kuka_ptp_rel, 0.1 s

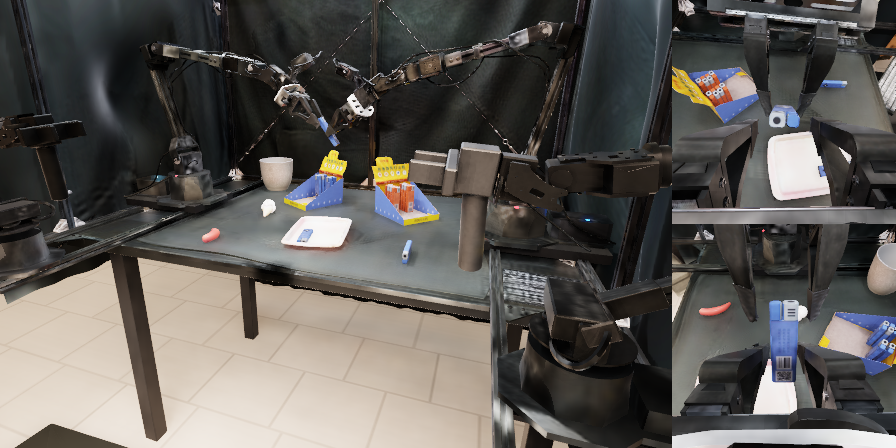R joints 0 -12 26 -1 20 1, 2 -6 253, 1 81 -59, 100 -1 0, 25. L joints 0 -17 28 4 24 -8, 2 29 275, 0 -81 -58, -100 -5 6, 46. Camera -979 -378 350, 89 33 -32, 35 -94 0

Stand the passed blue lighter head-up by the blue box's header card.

R: PTP_REL {A1 -0.01, A2 0.04, A3 0.05, A4 0.02, A5 -0.10, A6 -0.01}
R: GRIP(0.3)
L: GRIP(47.0)
